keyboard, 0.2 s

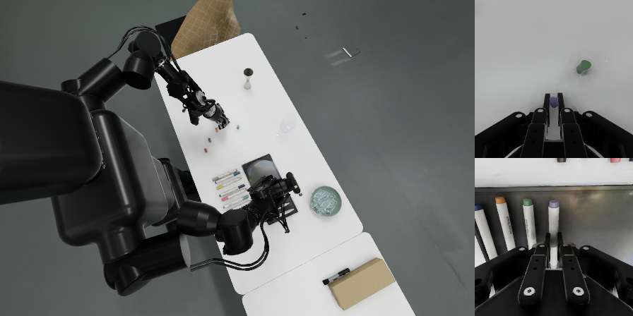R 149 978 104, 10 99 3, -38 1 92, 11. L -53 981 464, 42 90 11, 23 1 -97, 12. Camera 1012, 0 96 27, 100 0 0

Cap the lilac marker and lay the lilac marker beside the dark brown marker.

R> r26 w23 i5 q8 l3 x7 L> d10 r33 s5 k2 l2 x12
